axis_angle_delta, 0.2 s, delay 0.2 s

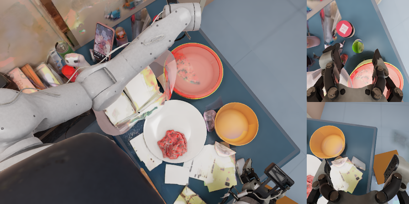R 461 -251 212, 81 10 -58, 13 -99 2, 121. L 575 359 171, 26 39 -88, 84 -55 0, 67. Camera 210 3 1032, 13 17 -98, 80 -61 0

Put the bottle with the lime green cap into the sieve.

left position: -0.1 0.2 -1.8; rotation: -0.49 0.47 0.74 3.1; gripper: 6.6
